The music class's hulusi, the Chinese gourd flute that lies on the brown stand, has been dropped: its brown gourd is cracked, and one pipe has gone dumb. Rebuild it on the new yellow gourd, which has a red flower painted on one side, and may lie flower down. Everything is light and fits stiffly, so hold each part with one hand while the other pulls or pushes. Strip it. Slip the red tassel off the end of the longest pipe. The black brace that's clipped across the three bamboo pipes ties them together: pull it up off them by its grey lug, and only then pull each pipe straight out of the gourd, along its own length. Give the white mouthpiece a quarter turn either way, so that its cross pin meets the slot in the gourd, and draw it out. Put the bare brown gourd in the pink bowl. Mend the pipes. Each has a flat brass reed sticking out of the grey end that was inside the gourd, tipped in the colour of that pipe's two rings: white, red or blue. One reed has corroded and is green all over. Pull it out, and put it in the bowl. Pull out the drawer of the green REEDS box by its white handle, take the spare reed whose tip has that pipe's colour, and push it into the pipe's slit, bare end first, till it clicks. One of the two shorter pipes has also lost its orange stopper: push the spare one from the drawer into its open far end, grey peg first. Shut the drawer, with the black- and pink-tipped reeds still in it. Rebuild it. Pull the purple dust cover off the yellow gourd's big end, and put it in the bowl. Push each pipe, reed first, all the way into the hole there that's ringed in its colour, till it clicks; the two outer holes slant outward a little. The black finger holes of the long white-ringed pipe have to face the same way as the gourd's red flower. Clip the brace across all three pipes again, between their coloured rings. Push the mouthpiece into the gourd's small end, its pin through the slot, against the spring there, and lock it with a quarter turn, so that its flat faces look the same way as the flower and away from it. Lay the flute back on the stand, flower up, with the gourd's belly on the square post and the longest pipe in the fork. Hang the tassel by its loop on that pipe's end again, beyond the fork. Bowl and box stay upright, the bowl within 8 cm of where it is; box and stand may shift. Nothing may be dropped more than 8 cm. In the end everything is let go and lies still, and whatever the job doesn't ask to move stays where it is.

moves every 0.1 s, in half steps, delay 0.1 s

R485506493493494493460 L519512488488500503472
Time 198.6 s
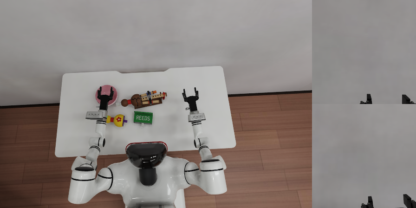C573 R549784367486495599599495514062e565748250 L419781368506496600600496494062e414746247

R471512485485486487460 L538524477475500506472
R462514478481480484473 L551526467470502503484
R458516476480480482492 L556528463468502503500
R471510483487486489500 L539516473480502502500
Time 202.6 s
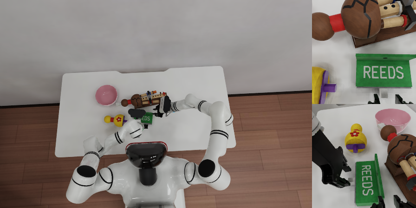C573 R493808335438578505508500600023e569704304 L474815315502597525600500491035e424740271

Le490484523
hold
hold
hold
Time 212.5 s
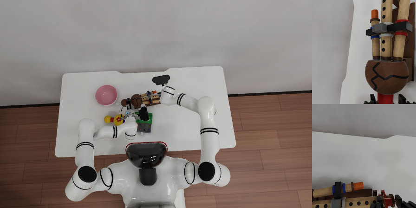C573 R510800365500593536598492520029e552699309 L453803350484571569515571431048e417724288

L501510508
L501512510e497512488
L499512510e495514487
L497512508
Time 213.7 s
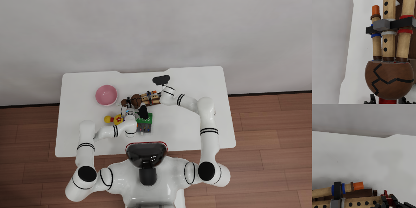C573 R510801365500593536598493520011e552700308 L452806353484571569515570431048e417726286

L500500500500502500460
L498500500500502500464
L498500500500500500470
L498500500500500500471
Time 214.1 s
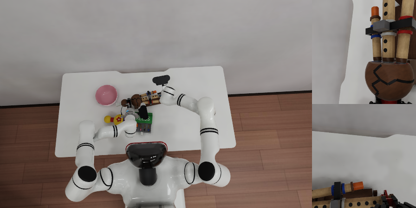C573 R510801365500593536598493520011e552700308 L452806354485571569515570431030e417726286

L500500500500500500471
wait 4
R500494500
R500490500
R504490502
R510494503
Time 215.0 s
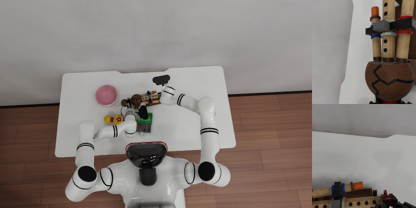C573 R510800365500593536598493520011e552700309 L452806354485571569515570431030e417726286

R514498503
R514500503
R508500503
R502498500
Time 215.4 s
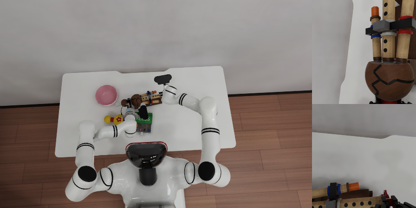C573 R513799366500593536598492520011e554699309 L452806354485571569515570431030e417726286

hold
hold
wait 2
R508500503
R514500503
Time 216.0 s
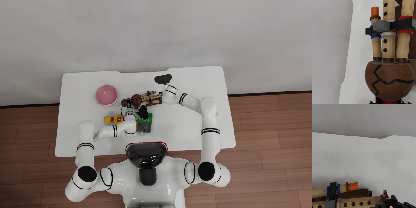C573 R513799366500593536598493520011e554699309 L452806354485571569515570431030e417726286

R520500504
R518500504
R530498501498494502490
R536496497497490506490
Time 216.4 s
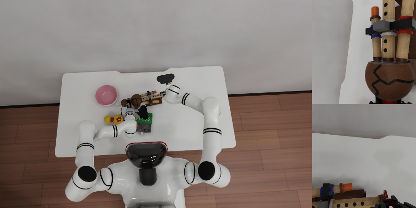C573 R516799366500593536598492520011e556699308 L452806354485571569515570431030e417726286

R540496500497492506490
R520498498
R509506495497494506490
R503512490497490508490
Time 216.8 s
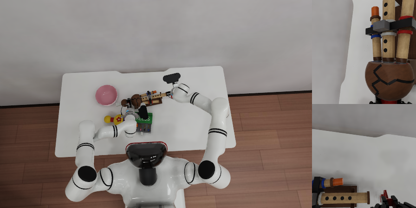C573 R522799366494594534596496528011e565698307 L452806354485571569515570431030e417726286

R511514491497492506490
R505512494
R500514498
R500514500
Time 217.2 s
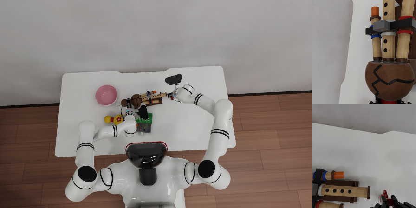C573 R523801364489594532595500532011e569700305 L452806354485571569515570431030e417726286

R500516500
R502514500
R502508498
hold
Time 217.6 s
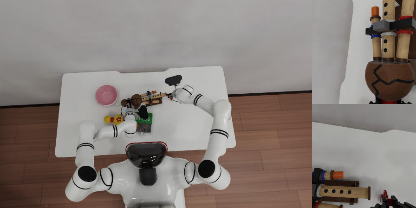C573 R523804364489594532595500532011e568701305 L452806354485571569515570431030e417726286

R502502500500500500520
R500502500500500500520
R500500500500500500515
hold
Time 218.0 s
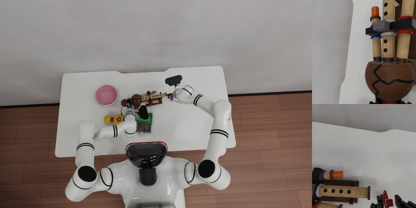C573 R523804364489594532595500532028e568701305 L452806354485571569515570431030e417726286

hold
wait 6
R502486496
R503472490
R505464490
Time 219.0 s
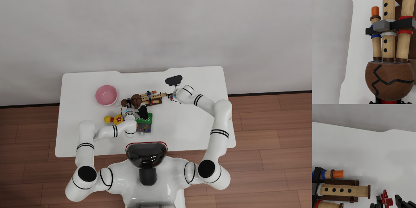C573 R524802363489594532595500532029e569700305 L452806354485571569515570431030e417726286

R503464490
R479460486500502498500
R456456482502504496500
R433468486502502498500
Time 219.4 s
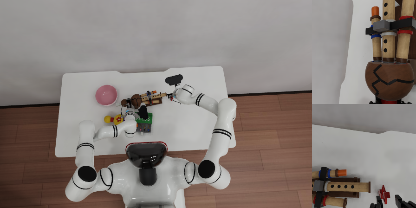C573 R522795361491594532596500529029e570695306 L452806354485571569515570431030e417726286

R431488489500502500500
R426494493500504502500
R454494498
R452496498502500502500
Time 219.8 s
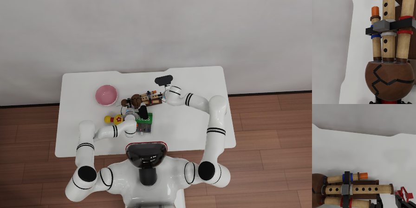C573 R508792358491594532596500527029e560694308 L452806354485571569515570431030e417726286

R446498499502504504500
R436498494
R452498498500502504500
R460500496
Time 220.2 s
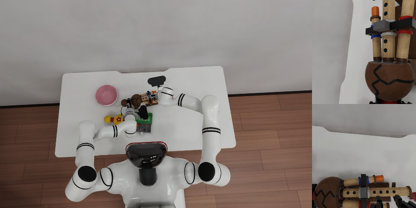C573 R498791358489594533597502525029e553695309 L452806354485571569515570431030e417726286

R468502497500502504500
R472502495
R480500498502502502500
R480500498
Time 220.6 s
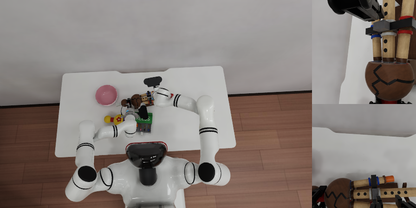C573 R492792357488594533597504523029e549696309 L452806354485571569515570431030e417726286

R482500498500500502500
R484500499
R484500499
R484500497500500504500
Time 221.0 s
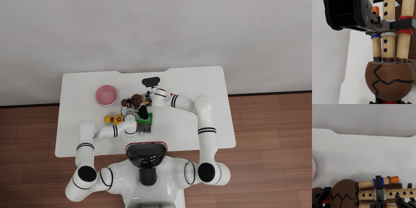C573 R489792357487593533597505523029e547697309 L452806354485571569515570431030e417726286

R490500499e500508498
hold
hold
hold
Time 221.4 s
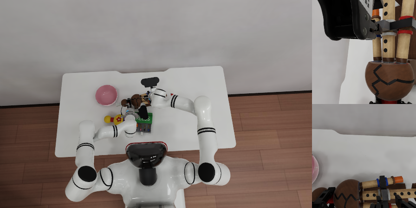C573 R487792356485593533597507523029e546698309 L452806354485571569515570431030e417726286

hold
R497516506
R495534512500502498500
R495542514
R495540514
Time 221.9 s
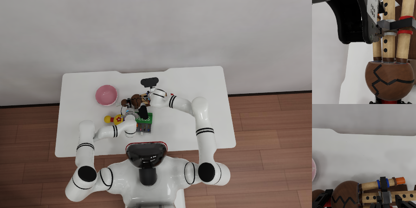C573 R486796358486593533597506522029e544700308 L452806354485571569515570431030e417726286

R497524510
R500508502
R500500500500500500471
R498500498500500500471
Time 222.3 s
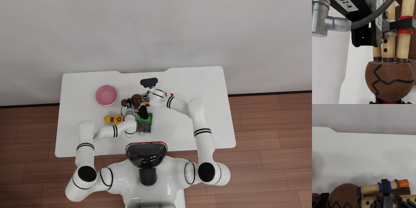C573 R486800360487593533597506522023e541703308 L452806354485571569515570431030e417726286

R498500498500500500484
R500500500500498500489
R500500500500498500489
R500500500500500502489
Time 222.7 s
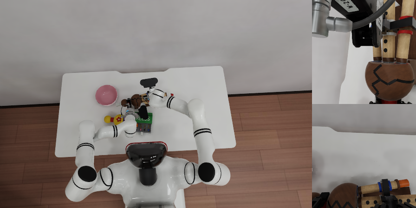C573 R486800359487593533597506523012e541703308 L452806354485571569515570431030e417726286

R500490500
R500480500
R500476500
R498474502
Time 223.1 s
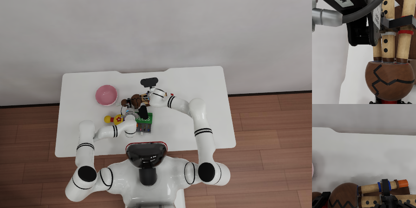C573 R486798359486593533597506522012e543702308 L452806354485571569515570431030e417726286

R498474502
R498474502
R498474502
R498474502
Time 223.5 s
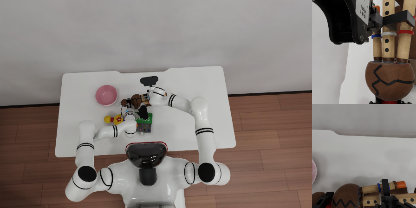C573 R486793359486593533597506522012e544699309 L452806354485571569515570431030e417726286

R500484500
R500494500
hold
hold
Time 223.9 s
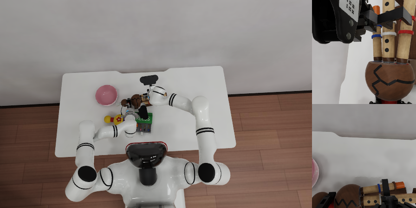C573 R486791359486593533597506523012e545697309 L452806354485571569515570431030e417726286

hold
R525490490500504498490
R552480479500506498490
R546486484
R546490480500502498490
R553486473500504498490
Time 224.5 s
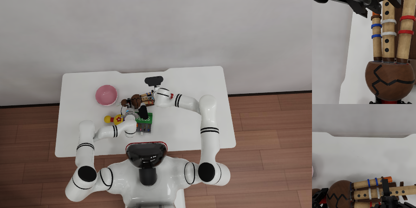C573 R493788356488593534598506519012e552694309 L452806354485571569515570431030e417726286

R567486472500504496490
R559504465
R554522459500498496490
R548530454
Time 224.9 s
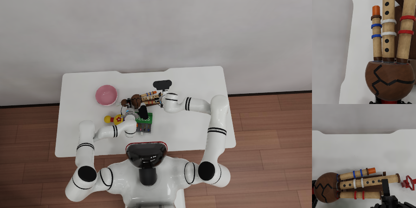C573 R505787349490593534599505516012e563692308 L452806354485571569515570431030e417726286

R536540457500494496490
R526554458500490496490
R516558455498488498490
R504562462498488498490
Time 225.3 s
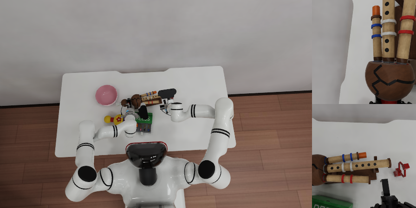C573 R513796341491593534598502521012e569697306 L452806354485571569515570431030e417726286

R491562471498488498490e500564484
R486556475498488498490e500566480
R492540481500494500490
R495532489
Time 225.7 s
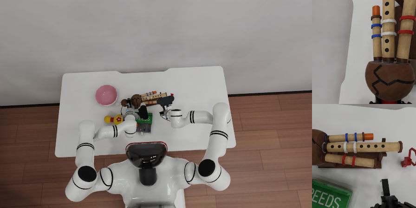C573 R511807335490594533596500529012e569707303 L452806354485571569515570431030e417726286

R497532494500496500490
R497528494
R496522496e499530486
R496518496500498500490e501528486
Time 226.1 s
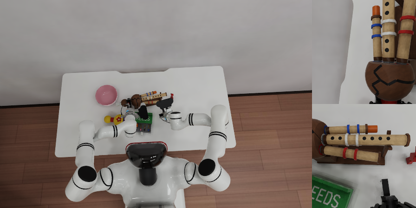C573 R511813334489594533595500531012e569712301 L452806354485571569515570431030e417726286

R498516498
R498514500
R498514500
R500516498
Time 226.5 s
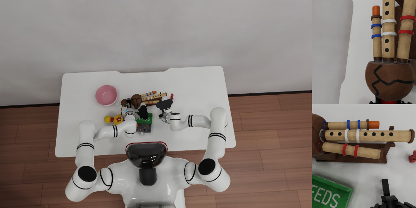C573 R510816334489594533595500531012e569716299 L452806354485571569515570431030e417726286

R500512498e501520488
R500506498e503516490
hold
R500502502500500500520
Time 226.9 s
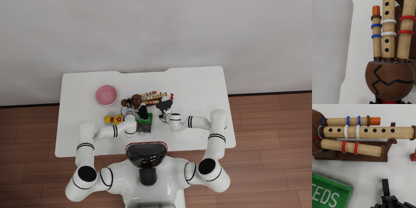C573 R510818333489594533595500532012e569718298 L452806354485571569515570431030e417726286

R500502502500500500521
R498500500500500500516
hold
hold
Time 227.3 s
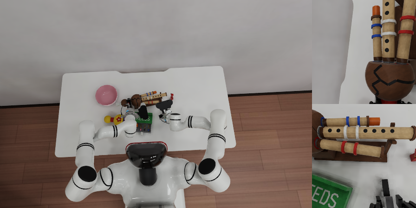C573 R510818334489594533595500532031e569718298 L452806354485571569515570431030e417726286

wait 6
R500486496
R503472490
R505466490
R507466491
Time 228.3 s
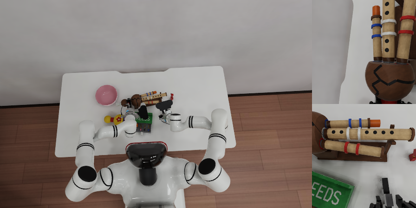C573 R510814332489594533595500532031e570716298 L452806354485571569515570431030e417725286

R498442484499496508500 L500478500
R492418477499494516500 L500456500
R488418479496492522500e562468480 L504454500496500498490
R484428482496492524500e561476474 L509466493492500495490
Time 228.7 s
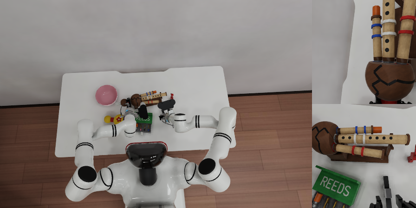C573 R509801328480593531593508536031e577710298 L452802353485572568515569429030e415724287

R481432484496494524500 L509472491490500495490e487486505
R489458491499496514500 L506480497494502495490
R491458491499496514500 L507488495493500493490
R485444485496494520500 L509492485485500493490
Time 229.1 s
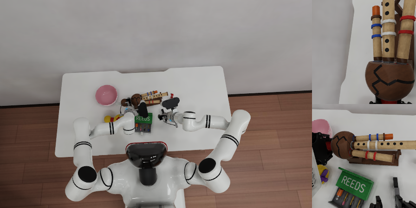C573 R506789325466590528589521540031e586704294 L454798350488577563516564425030e413721289

R483432486498494524500 L517488486485500493490
R491458493499496514500 L513488495492500495490
R491460491497496514505e524488480 L511492487487502493490
R483442486496494520505e531482471 L514492477479502490490
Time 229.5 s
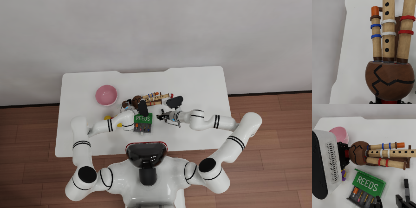C573 R502779322453585524584533544032e593698290 L456797346491584554518555418030e412718290

R489452493499498516500 L515488489485500491490
R498480498520470498500 L519490486483500490490
R502498498540440486500 L518492476477500488490
R502502498544432482500 L523490474473500485490
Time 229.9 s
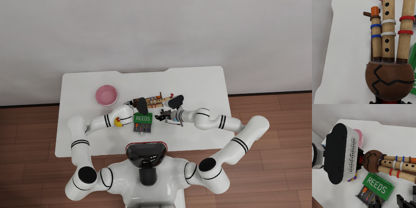C573 R500771321446581522572531562036e596694287 L459796341498592540520540410030e411715291

R504502502544434480500 L520490476473500487490
R504500502544434482500 L522490476473500487490
R502500502544434482500e498490504 L521492474473498487490
R504502504544436482500e498494504 L519492474473498487490
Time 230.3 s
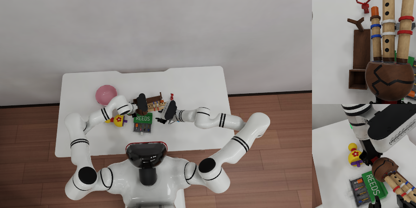C573 R500771320445581522530495595036e596689289 L464795334507598519522518404030e412711293

R502502502544434482500 L521492472471500487490
R504502502544434482500 L523492472471498487490
R504502502542438482500 L523492472473498487490
R504502502525466488500 L516494483485500493490
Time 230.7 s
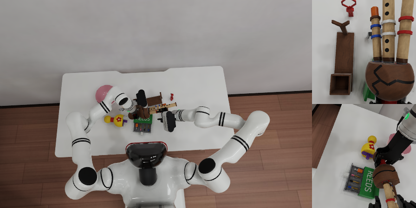C573 R500771321445581521477461589036e595687290 L468794327516599499522495402029e414710295

R502500502506492497500 L513496487487498493490
L516496481483500492490
L514496483485500493490
R504502502 L511496487489500493490
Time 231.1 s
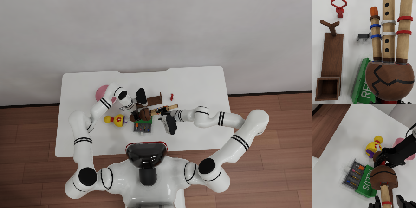C573 R500771321446581521468456584036e594685291 L471794323520597487521483404029e417710296

L509496489490498495490
L511496489490500495490
L513496489488502495490
L511496489488500495490
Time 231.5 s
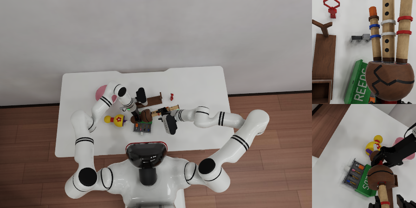C573 R500771321446581522468456584036e594685291 L472793321524595480519475405029e420710296

L509496493494498497490
L504498498
L504498500
L504498500
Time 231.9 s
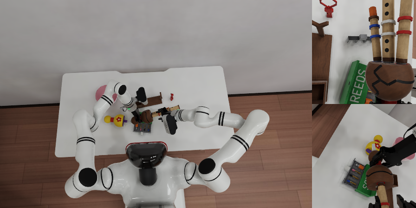C573 R500772321446581522468456584036e594686291 L473793320525594476520471406029e422710297

L504498500
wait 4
R492518503499498506500
R483538506497496514500
R482540504495500510500
R481530506
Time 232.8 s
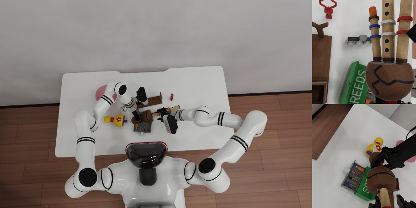C573 R499776322442579520468455584036e594690290 L473793320525594476520471406029e422710297

R476522504
R480524504
R488514501
R494504499
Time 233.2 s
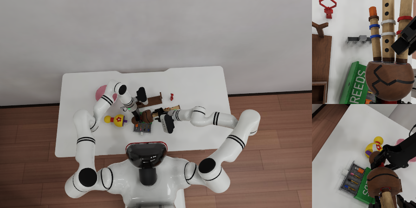C573 R495781323441578520470456584036e592695292 L473793320525594476520471406029e422710297

R498500500500500500465
R498500500500500500465
R498500500500498500478
R498500500500498500485
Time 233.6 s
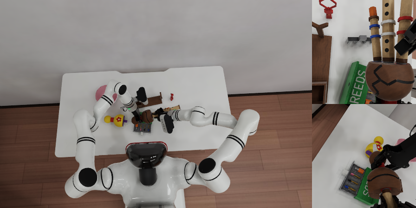C573 R495781323441578520469456584016e591696292 L473793320525594476520471406029e422710297

R498500500500500500485
R500500500500500500485
R510496501
R520492504
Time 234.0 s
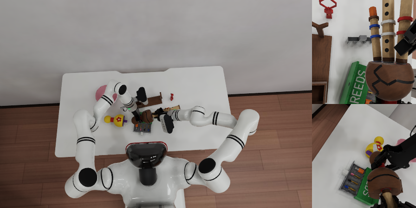C573 R495781323441578520469456584016e591695292 L474793319525594476520471406030e422710297

R531490509 L496500502
R541490512 L490504501
R543490514 L494502499
R537490512
